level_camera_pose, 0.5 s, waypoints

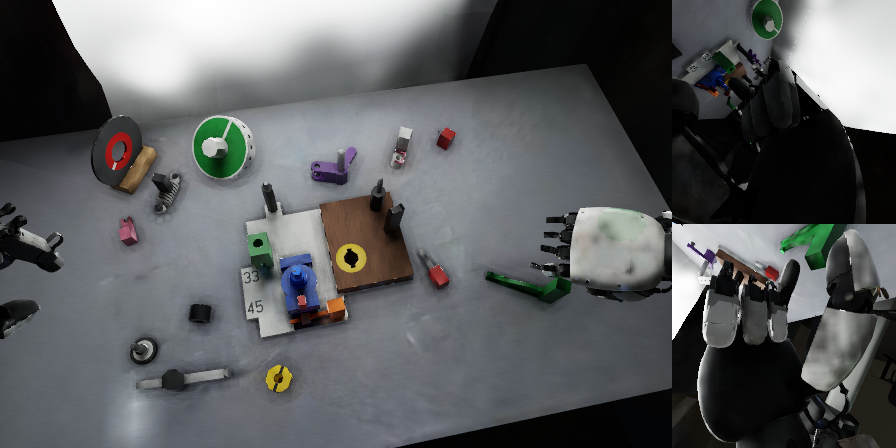R 324 565 186, -12 94 -32, 93 0 -36, 34, tips 43 104 69, 46 44 74, 27 74 4, 40 74 -9, 51 73 -27. L -321 452 141, 66 74 -11, 43 -26 86, 34, tips 35 -103 70, 35 -43 71, 12 -75 5, 24 -77 -10, 38 -77 -26. Camera 640, 0 90 43, 100 0 0
R581641297488594468593500464034t500500500i500500500m500500500r500500500l500500500 L420613285566574489543474586034t500500500i500500500m500500500r500500500l500500500

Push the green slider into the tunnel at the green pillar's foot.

R579645295487594468593500463033 L420613285566574489543474586040t500501500
